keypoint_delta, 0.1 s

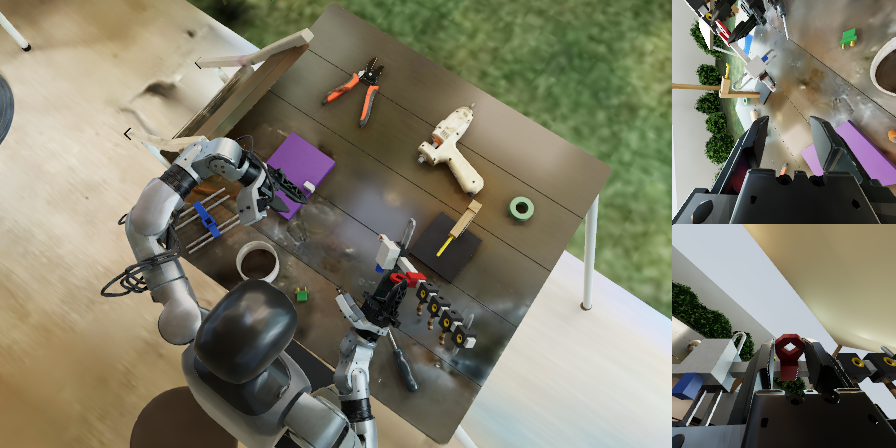R 107 1053 217, 45 -53 72, 36 -63 -69, 30. L -91 1058 363, 66 68 -30, -73 68 -6, 47. Camera 1237, -1 96 29, 100 1 0

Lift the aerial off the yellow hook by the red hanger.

R498503508523491477506533519 L500498500505496500498501500
